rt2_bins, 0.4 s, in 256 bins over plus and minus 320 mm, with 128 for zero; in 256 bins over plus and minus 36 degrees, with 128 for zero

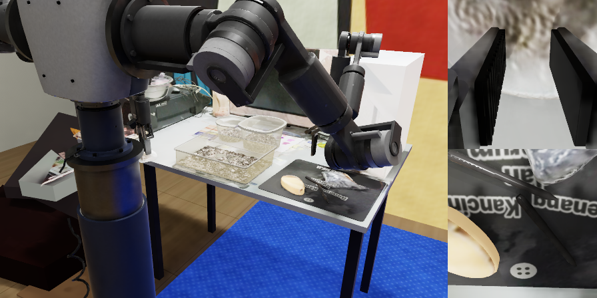R 455 -421 94, -4 2 -100, -3 -100 -2, 74. L 331 202 26, 4 -1 -100, 29 96 0, 23. Camera -541 -698 539, 78 50 -39, 54 -84 0

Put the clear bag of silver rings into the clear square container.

0 128 128 128 128 128 128 3 125 129 136 129 130 128 118
